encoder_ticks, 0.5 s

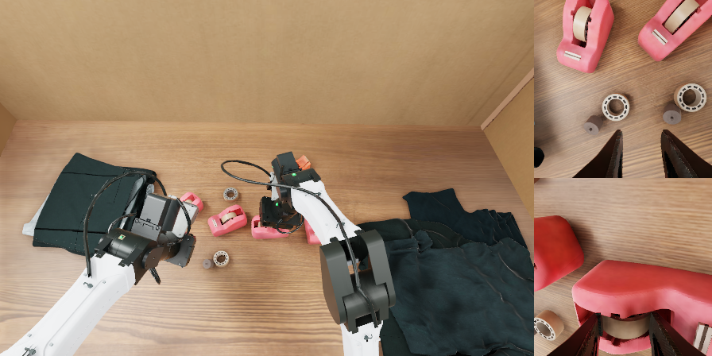R joints 18 125 95 -53 -20 17, 404 -65 47, 0 35 -94, 2 -94 -35, 35. L joints -20 86 61 -43 0 0, 323 138 129, 37 -12 -92, -32 -95 -1, 29. Camera 68 -48 889, 49 -1 -87, 0 -100 2
2254,3475,3125,1449,1819,2240,35,1819,3028,2746,1562,2046,2046,29

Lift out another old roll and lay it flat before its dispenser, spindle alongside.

2253,3402,3118,1431,1817,2239,32,1819,3028,2746,1562,2046,2046,30
